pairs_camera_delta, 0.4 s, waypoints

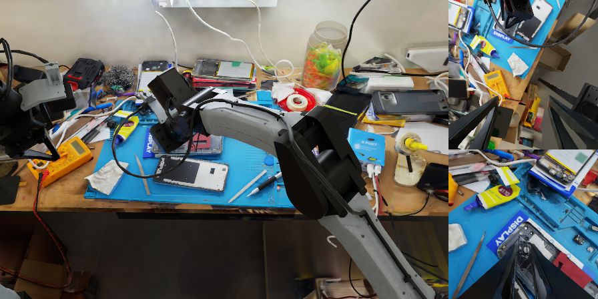R -136 -29 880, -41 17 90, 72 -54 43, 25. L -313 -19 670, 32 49 81, 41 70 -58, 77. Camera 703, -1 -62 -78

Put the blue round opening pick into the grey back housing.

R: position x=+10 y=-39 z=-44 rotation rx=-0.1 ry=-0.1 rz=+0.3 grip=-1 | L: position x=+0 y=-1 z=+0 rotation rx=-0.1 ry=-0.1 rz=+0.3 grip=+1
